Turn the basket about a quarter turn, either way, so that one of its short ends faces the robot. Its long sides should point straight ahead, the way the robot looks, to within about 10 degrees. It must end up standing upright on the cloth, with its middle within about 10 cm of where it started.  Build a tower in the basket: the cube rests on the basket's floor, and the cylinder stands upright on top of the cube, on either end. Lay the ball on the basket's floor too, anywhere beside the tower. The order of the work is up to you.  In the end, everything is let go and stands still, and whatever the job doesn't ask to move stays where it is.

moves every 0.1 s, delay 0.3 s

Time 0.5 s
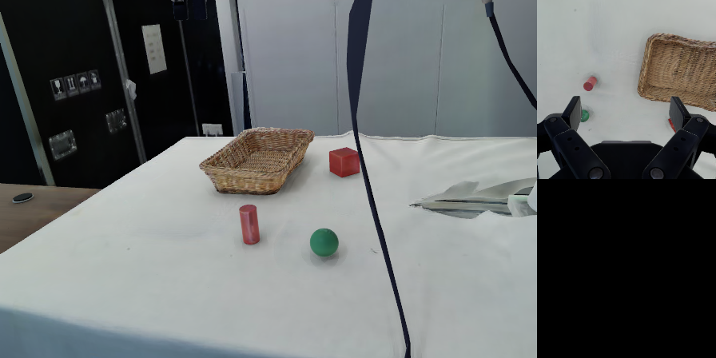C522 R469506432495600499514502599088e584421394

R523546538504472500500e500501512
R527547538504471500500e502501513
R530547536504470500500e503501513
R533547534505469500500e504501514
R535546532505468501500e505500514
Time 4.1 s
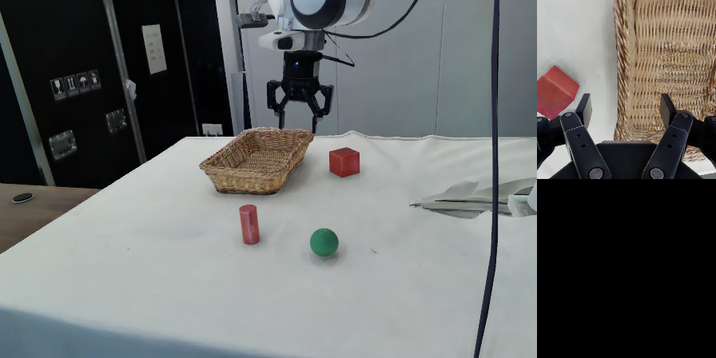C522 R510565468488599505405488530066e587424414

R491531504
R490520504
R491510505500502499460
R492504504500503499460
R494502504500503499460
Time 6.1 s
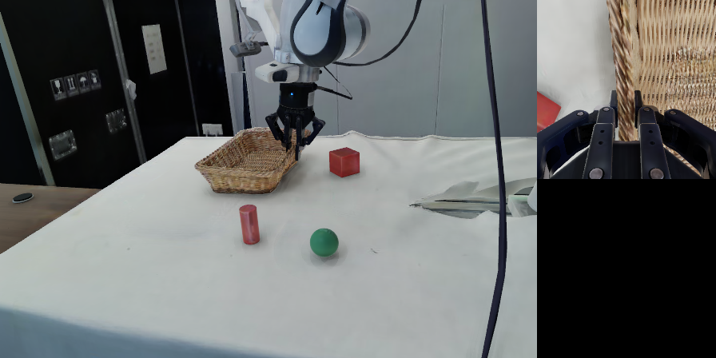C522 R506579469488599505408487538018e577431421

R477486485500534499490
R475487487501534500490
R473489491501535501490
R470491494501535501490
R468494497501535501490
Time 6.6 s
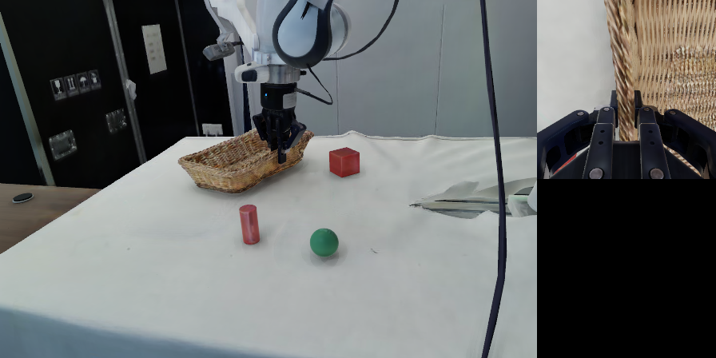C522 R498578462493599508429489570018e572431415

R467495499501534501490
R466496501500534501490
R466496502500534501490
R467497503500534501490
R468498504499534501490
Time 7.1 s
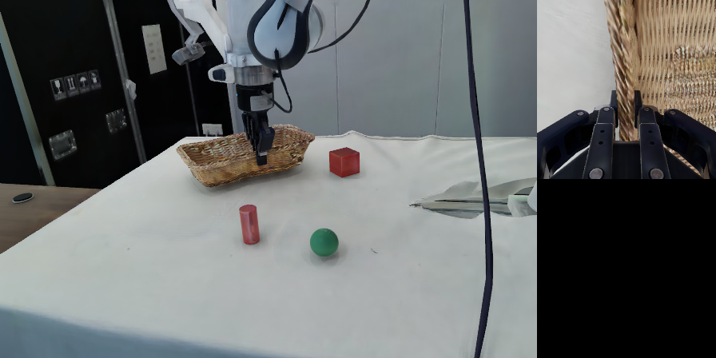C522 R488576457497599512468488594018e566433410

R471501504499531501490
R473504504498528502490
R478508504498522502490
R483510504498517502490
R488509503498511502490
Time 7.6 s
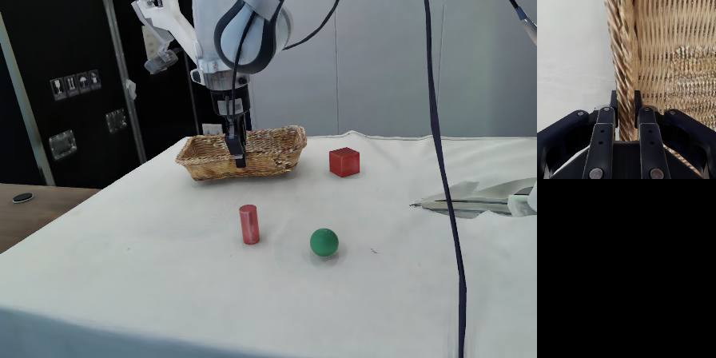C522 R478577457503599514509486599018e558439407

R492507501498507502490
R495504499497504501490
R497503497497503501490
R498503497496503501490
R498503497496502501490
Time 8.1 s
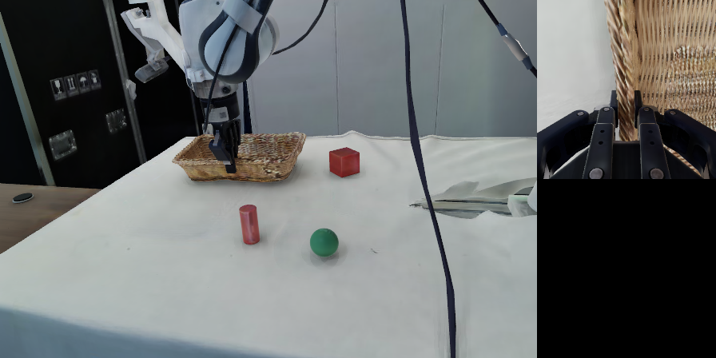C522 R473580459505599515525485596018e553444407

R499503496496502501490
R499503496496502501490
R499503496497501501490
R500504496
R501504496
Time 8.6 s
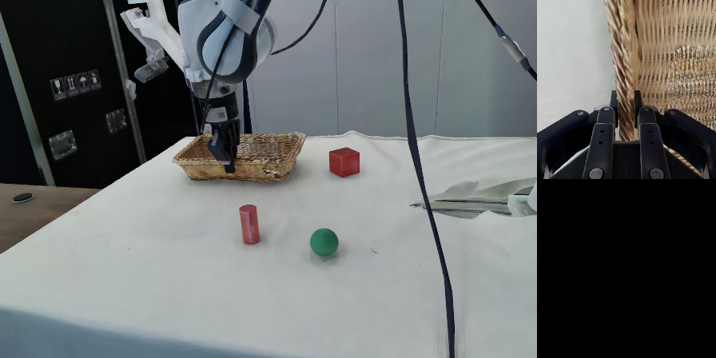C522 R473580459505599514527485595018e553444407

R501504496
R501504496
R501504496498500500538
R501504496498500500538
R501504496498500500538
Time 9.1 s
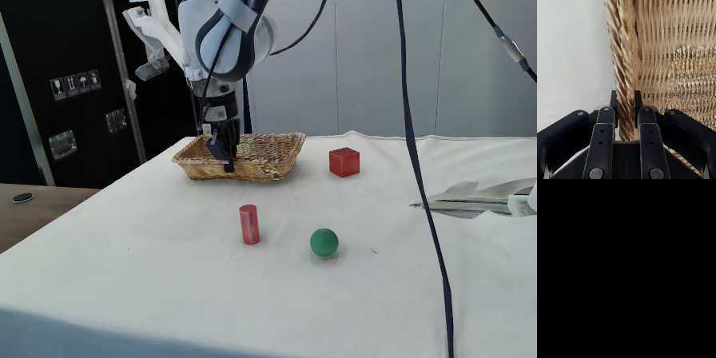C522 R473580459504599513528486595018e553444407

R500502498499499500528
R498497499500498501516
R496494501
R496493501
R498494501
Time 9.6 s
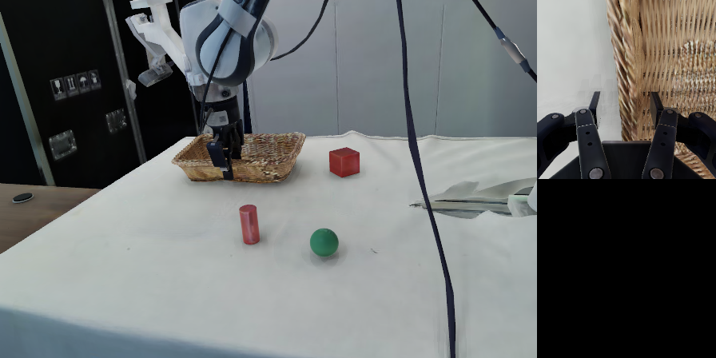C522 R474582458505599511529488595054e552445407

R500496501
R502497500
R502497500
R502498500
R503499500
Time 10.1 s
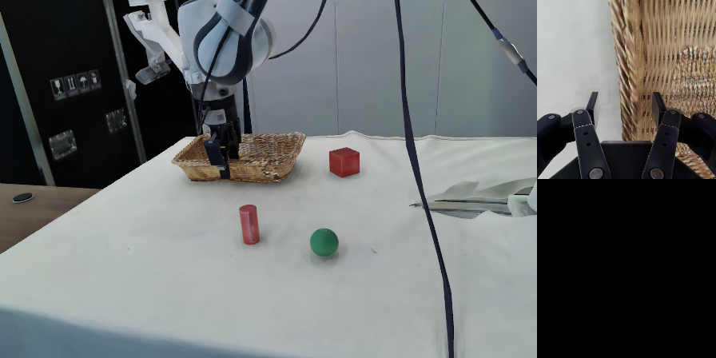C522 R472581458504599511528488595056e552445407

R503489500
R504480499
R510461500499497500500
R518445500499494499500
R546450504498487498532
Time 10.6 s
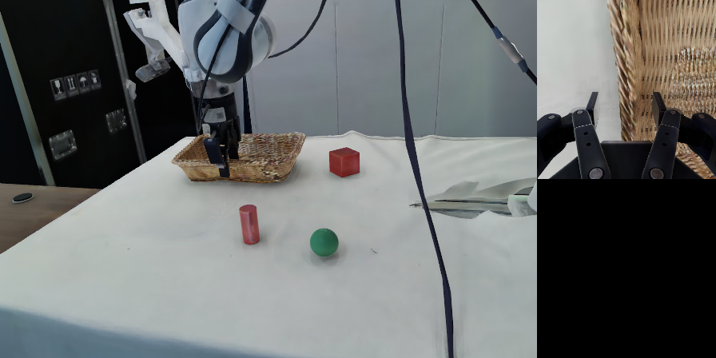C522 R472580459504599512528488595056e554444407

R571461507497481498532
R591479509496476497531
R601492509496474497518
R598501508496474499506
R593505506497474499500
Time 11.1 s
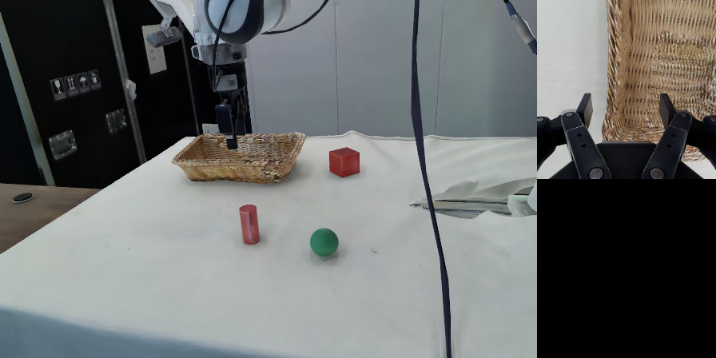C522 R481565461501600509514491599076e565434406

R583508504497476500500
R575509502497478500500
R562511501497481501500
R552512501497483501500
R538514501497486501500
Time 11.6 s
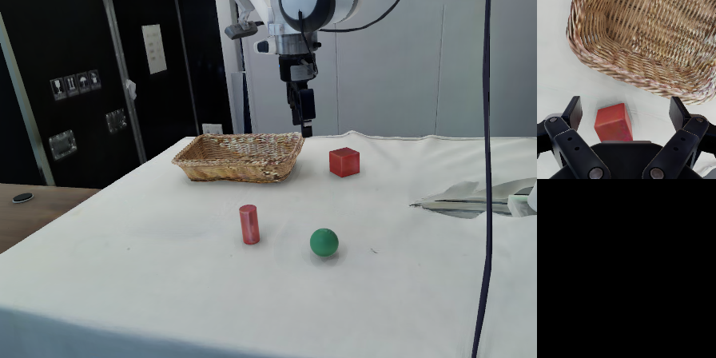C522 R516566466502600504481496598088e582424408

R529516501498489501500
R516514500498492501500
R507514500499494500500
R501510501499497500500
R498508502
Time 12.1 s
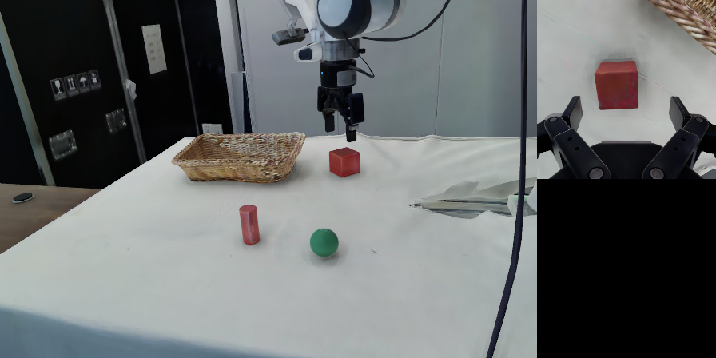C522 R535572467501600501461499592088e588422409

R497507503
R497506504
R498506504
R498506504
R498506504
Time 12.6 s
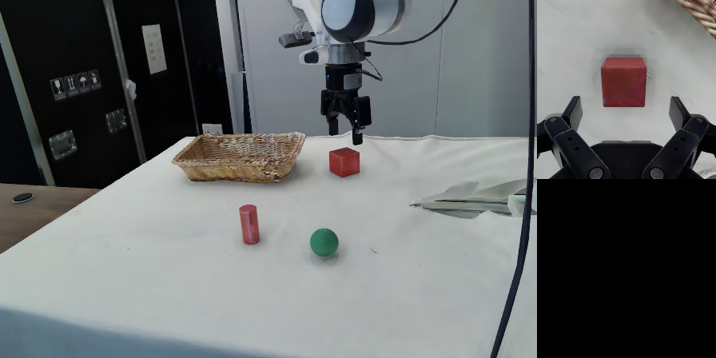C522 R537573466500600500457500590088e588422410

R497504504
R497502504
R497500503
R498499502
hold
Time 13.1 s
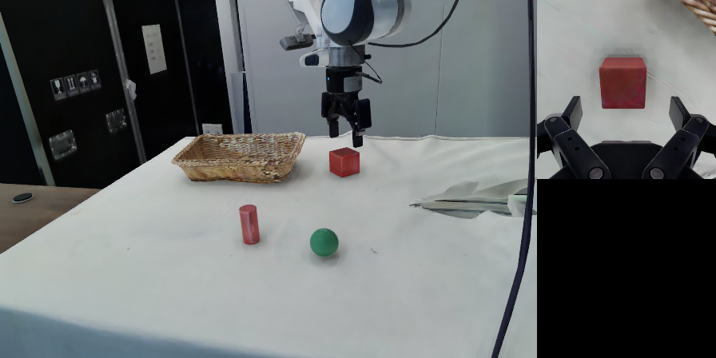C522 R537575467500600500457500590088e587422410

hold
R501499498
R501499498
R501499498
R501499498
R501499498
R501499498
R501499498
R501499498
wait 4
R501508499
R501516498
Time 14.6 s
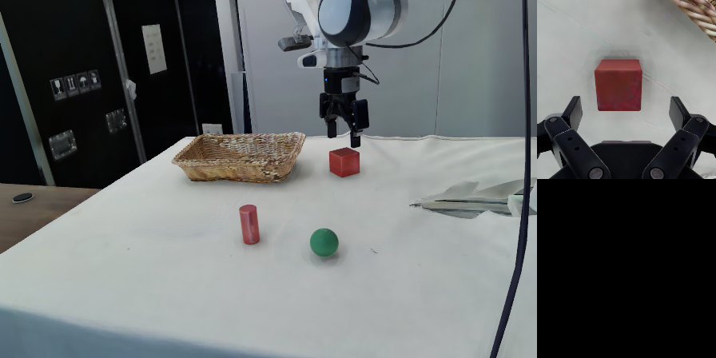C522 R536575468501600500457500590088e586423411

R501525499
R501533501
R501532503
R500529504
R499521506
R497513507
R496507508
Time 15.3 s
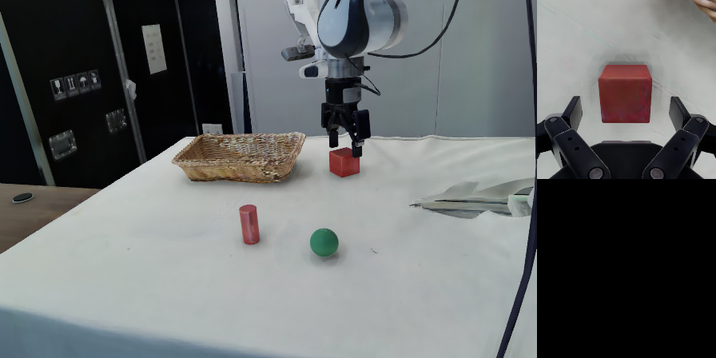C522 R537581466501600498458502591088e583425413

R496505508
R496504507
R497505506
R498505503
R499504502
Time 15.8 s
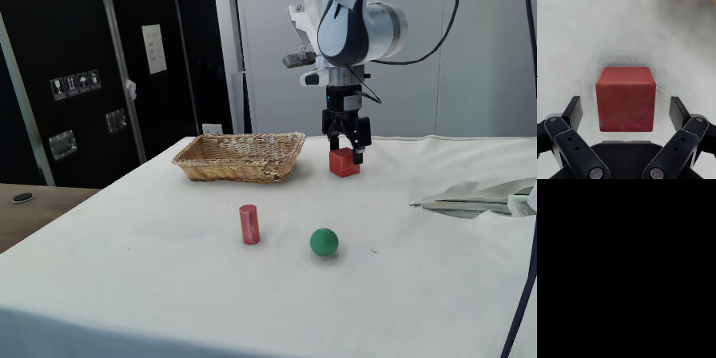C522 R537584466501600499458501591088e580427415

R500502501
hold
hold
R500498499
R500498499
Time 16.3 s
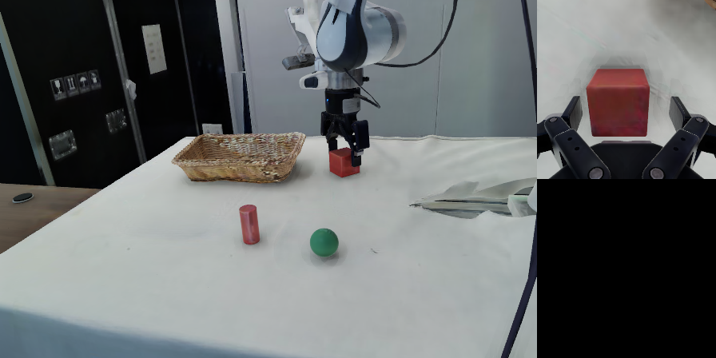C522 R536586467501600500457500590088e579428417

R500498499
R500498499
R501498499
R500498499
R500498499
R501498499
R501498499
R501498499
R501498499
R501498499
R501498499
R501498499
R501499499
R501500498
R502500498
R502500498
R501500498
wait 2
